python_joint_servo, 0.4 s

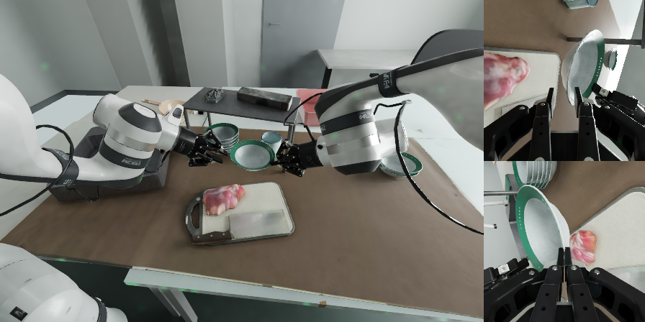R joints 12 -9 25 -140 100 155 -25, 448 -30 176, 35 74 -58, -25 -52 -82, 4. L joints -20 -25 -9 -152 -79 146 12, 433 139 200, 33 -71 -62, 26 -57 78, 30. Camera -73 3 623, 75 11 -65, 12 -99 -2
right.servo_j([0.205, -0.166, 0.439, -2.449, 1.752, 2.713, -0.432])
right.gripper.move(0.004)
left.servo_j([-0.354, -0.438, -0.158, -2.645, -1.384, 2.556, 0.216])
left.gripper.move(0.030)

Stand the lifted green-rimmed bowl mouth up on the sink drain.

right.servo_j([0.205, -0.171, 0.438, -2.455, 1.751, 2.710, -0.431])
right.gripper.move(0.000)
left.servo_j([-0.354, -0.425, -0.158, -2.636, -1.385, 2.556, 0.221])
